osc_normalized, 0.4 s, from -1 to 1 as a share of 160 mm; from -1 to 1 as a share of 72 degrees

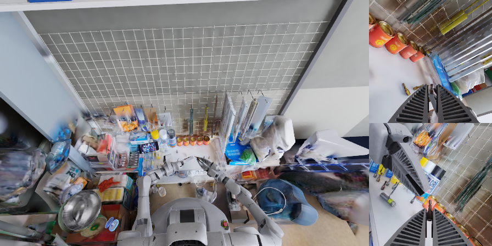R 581 -109 96, 73 68 -6, 58 -57 58, 10. L 583 -47 119, 52 -82 -25, -34 -47 82, 16. Camera -51 -10 1281, 65 0 -76, -4 -100 -3

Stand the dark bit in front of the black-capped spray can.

[0.000, 0.003, -0.001, 0.000, 0.000, 0.000, 1.00, 0.000, 0.000, 0.002, 0.000, 0.000, 0.000, 0.70]
